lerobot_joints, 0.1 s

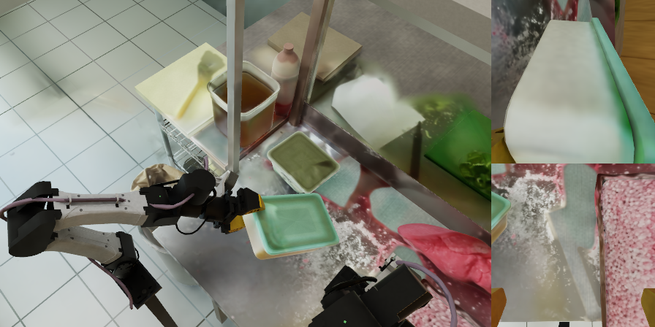R joints -13 76 98 -83 -6 -11, 277 -274 317, 51 0 -86, 0 -100 0, 94. L joints -24 63 31 4 14 -85, 302 52 172, 69 -57 -44, 36 -26 90, 75. Camera -11 -244 1056, 38 39 -84, 72 -70 0
{"right_j1.pos": -12.7, "right_j2.pos": 75.9, "right_j3.pos": 98.3, "right_j4.pos": -82.6, "right_j5.pos": -5.9, "right_j6.pos": -10.9, "right_grip.pos": 100, "left_j1.pos": -23.9, "left_j2.pos": 62.6, "left_j3.pos": 31.1, "left_j4.pos": 4.1, "left_j5.pos": 14.1, "left_j6.pos": -85.0, "left_grip.pos": 80}

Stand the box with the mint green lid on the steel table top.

{"right_j1.pos": -12.7, "right_j2.pos": 75.9, "right_j3.pos": 98.3, "right_j4.pos": -82.6, "right_j5.pos": -5.9, "right_j6.pos": -10.9, "right_grip.pos": 100, "left_j1.pos": -28.1, "left_j2.pos": 79.5, "left_j3.pos": 31.8, "left_j4.pos": 32.4, "left_j5.pos": 6.5, "left_j6.pos": -91.3, "left_grip.pos": 37}
